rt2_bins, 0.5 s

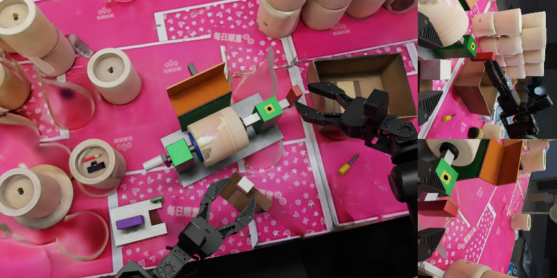R 466 -292 189, 70 54 -47, 61 -79 0, 55. L 273 -64 203, 55 -77 -31, -81 -58 0, 65. Camera 213 28 1021, 24 -6 -97, -25 -97 0

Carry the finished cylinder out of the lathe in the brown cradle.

0 128 128 128 128 128 128 125 133 121 122 128 128 128 104
